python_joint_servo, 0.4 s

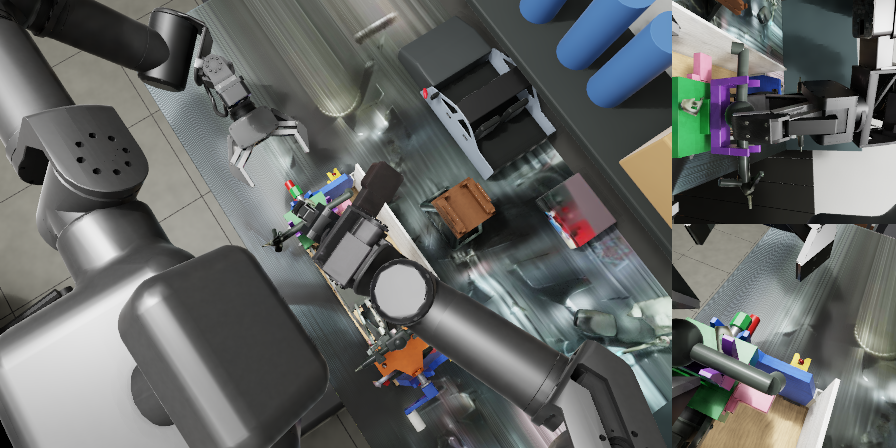R joints -96 -20 114 -129 -157 -2 -41, 217 133 218, -5 52 -86, 40 -77 -49, 51. L joints -52 93 -105 -110 43 -44 -44, 215 223 218, 2 -96 -28, -100 -1 -3, 107. Camera 157 -29 1026, 10 16 -98, 84 -55 0
right.servo_j([-1.677, -0.348, 1.983, -2.243, -2.734, -0.041, -0.719])
right.gripper.move(0.051)
left.servo_j([-0.913, 1.624, -1.830, -1.916, 0.759, -0.770, -0.765])
left.gripper.move(0.107)

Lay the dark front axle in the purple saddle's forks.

right.servo_j([-1.721, -0.405, 1.957, -2.289, -2.772, -0.008, -0.729])
right.gripper.move(0.052)
